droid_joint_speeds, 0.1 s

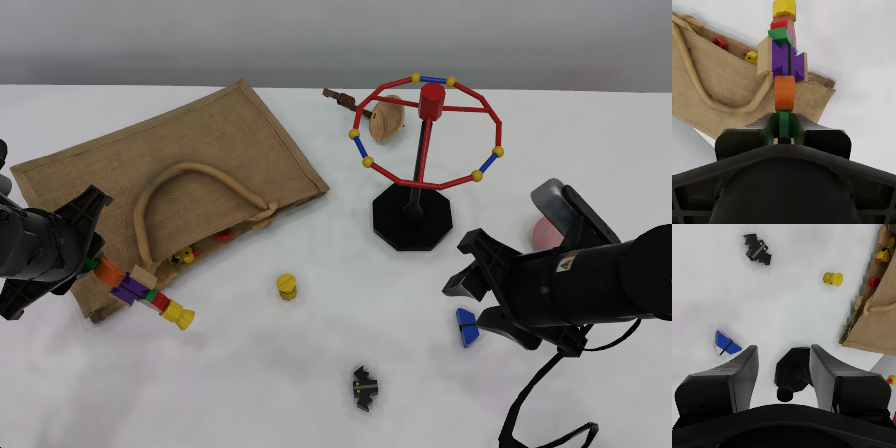R joints 20 79 -40 26 33 41, 240 -116 194, 29 44 -85, 48 71 53, 41. L joints -11 77 -39 19 32 -80, 289 294 181, 41 8 -91, -77 56 -30, 18. Camera 4 1 698, 54 4 -84, 3 -100 -2

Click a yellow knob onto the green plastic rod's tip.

[0.00, 0.01, 0.00, 0.01, 0.00, -0.01, 0.57, -0.02, 0.09, -0.13, 0.54, -0.28, 0.01, 0.99]
